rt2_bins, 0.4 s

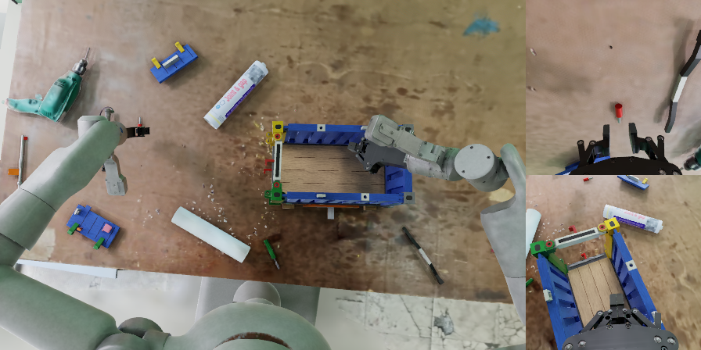R 452 -130 290, 16 69 -70, 98 -19 4, 0. L 453 408 65, 27 3 -96, -16 99 -1, 24. Camera 265 32 1150, 12 2 -99, 16 -99 0

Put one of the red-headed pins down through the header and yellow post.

0 128 128 128 128 128 128 255 132 128 120 129 130 127 171
